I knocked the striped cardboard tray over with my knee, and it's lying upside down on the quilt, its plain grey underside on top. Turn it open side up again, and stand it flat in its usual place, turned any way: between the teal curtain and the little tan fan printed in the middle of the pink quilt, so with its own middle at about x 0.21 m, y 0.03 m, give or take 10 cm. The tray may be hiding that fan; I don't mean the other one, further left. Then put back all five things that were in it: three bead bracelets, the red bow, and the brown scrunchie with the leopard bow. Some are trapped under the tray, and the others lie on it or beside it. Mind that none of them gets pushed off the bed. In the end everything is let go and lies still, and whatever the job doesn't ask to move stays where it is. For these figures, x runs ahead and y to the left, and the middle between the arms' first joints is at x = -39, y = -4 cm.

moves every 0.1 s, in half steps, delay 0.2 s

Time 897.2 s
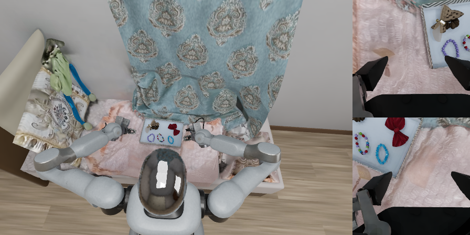C558 R535813407486588546596500529097e616714326 L423814418513586550597500474094e361715316

done
